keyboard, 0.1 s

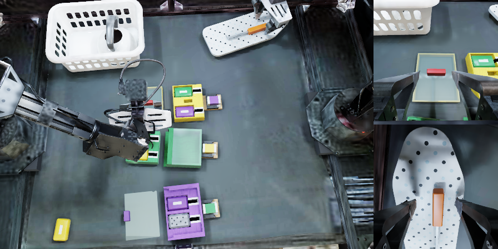R 242 783 626, -1 100 1, 36 2 -93, 57. L -118 754 336, -5 65 76, 100 0 6, 49. Camera 831, 0 94 34, 100 0 0

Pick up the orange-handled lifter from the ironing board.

R> x1
